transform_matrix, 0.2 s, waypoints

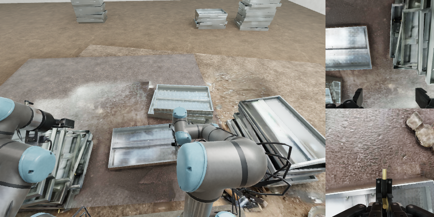R 489 -174 73, 0 0 -100, -99 10 0, 10. L 376 363 449, 49 -1 -87, -1 100 -1, 88. Camera -71 -48 1001, 69 -4 -72, -6 -100 0
right matrix: -0.100 -0.995 0.002 0.489 -0.995 0.100 -0.002 -0.174 0.002 -0.002 -1.000 0.073; gripper: 0.010
left matrix: -0.873 -0.008 0.487 0.376 -0.014 1.000 -0.008 0.363 -0.487 -0.014 -0.873 0.449; gripper: 0.088

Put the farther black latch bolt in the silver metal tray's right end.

right matrix: 0.054 -0.999 0.002 0.448 -0.999 -0.054 -0.002 -0.114 0.002 -0.002 -1.000 0.072; gripper: 0.000
